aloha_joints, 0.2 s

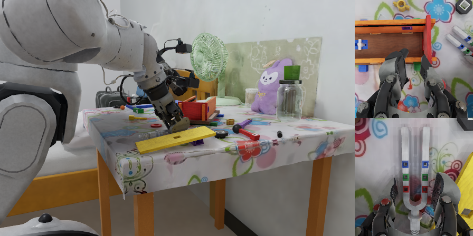R joints -86 -54 42 -118 -70 48 59, 290 -126 19, 46 6 -88, 12 -99 0, 56. L joints 61 -54 -30 -113 55 18 -44, 373 15 109, 52 -48 -70, -68 -74 0, 18. Camera -22 -813 207, 41 89 -20, 91 -42 0
[1.070, -0.950, -0.516, -1.966, 0.962, 0.312, -0.760, 0.15, -1.495, -0.951, 0.728, -2.055, -1.218, 0.838, 1.034, 0.46]

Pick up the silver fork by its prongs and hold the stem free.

[1.070, -0.950, -0.516, -1.966, 0.962, 0.312, -0.760, 0.15, -1.507, -0.970, 0.742, -2.038, -1.225, 0.831, 1.028, 0.23]
